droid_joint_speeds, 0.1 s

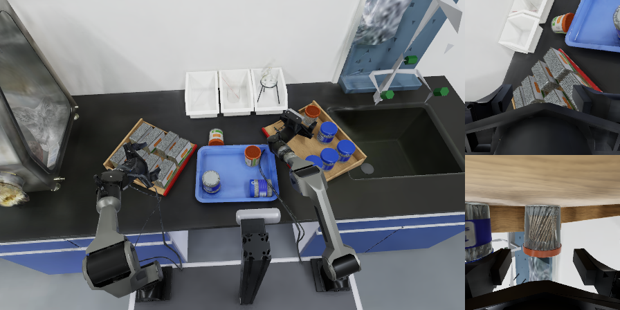R joints 16 155 -119 83 -62 -60, 630 -316 81, 69 -71 -13, 72 70 -1, 83. L joints 19 78 -48 -63 35 -43, 371 306 212, 78 -27 -57, -63 -38 -68, 84. Camera -174 33 1032, 55 -2 -83, -5 -100 -1

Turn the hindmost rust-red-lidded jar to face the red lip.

[0.00, 0.00, 0.01, 0.00, 0.00, -0.01, 0.00, 0.00, 0.00, 0.00, 0.00, 0.00, 0.00, 0.00]
